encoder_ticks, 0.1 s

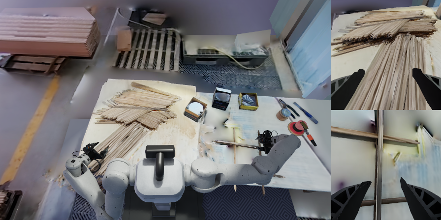R joints -41 -3 15 -41 23 -49 63, 292 -654 108, 32 26 -91, 95 -15 29, 54. L joints 123 -79 -151 -120 1 29 -82, 257 400 157, 74 -32 -58, -39 -92 2, 82. Camera -192 -32 1361, 51 1 -86, 0 -100 -1
1587,2013,2219,1586,2305,1490,2761,54,3453,1146,324,683,2059,2379,1118,82

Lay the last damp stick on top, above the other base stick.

1615,1985,2240,1659,2314,1459,2814,55,3453,1146,324,683,2059,2379,1118,82
